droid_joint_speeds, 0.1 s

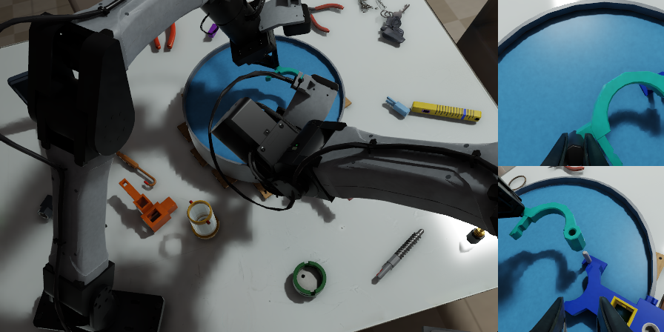R joints 62 106 72 -24 47 68, 309 21 135, 81 -3 -59, -21 -94 -25, 23. L joints -21 124 111 -60 21 52, 437 71 133, 13 -43 -89, -97 -25 -2, 11. Camera -88 -1 737, 46 12 -88, 13 -99 -7

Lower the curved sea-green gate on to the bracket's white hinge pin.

[0.00, 0.00, 0.00, 0.00, 0.00, 0.00, 0.77, -0.01, 0.00, -0.01, 0.01, 0.00, -0.01, 1.00]
